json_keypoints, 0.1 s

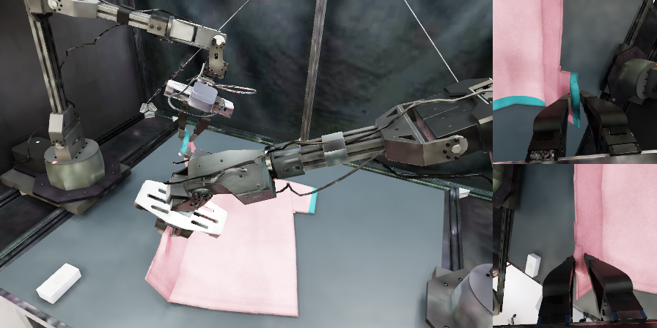R -113 100 108, 20 50 -84, 33 -84 -43, 11. L 99 189 178, -37 20 -91, -44 83 36, 11. Camera -472 -222 588, 74 34 -57, 43 -90 2
{"right": {"points": [-136.9, 39.4, 209.3, -117.8, 113.0, 115.2, -107.5, 86.5, 101.8]}, "left": {"points": [143.1, 165.1, 287.4, 91.8, 201.6, 184.1, 105.6, 175.6, 172.8]}}

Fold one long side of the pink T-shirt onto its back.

{"right": {"points": [-135.3, 29.3, 220.8, -114.9, 101.4, 126.5, -108.4, 84.8, 117.4]}, "left": {"points": [145.9, 145.7, 295.1, 97.3, 179.2, 190.1, 105.7, 162.6, 182.8]}}
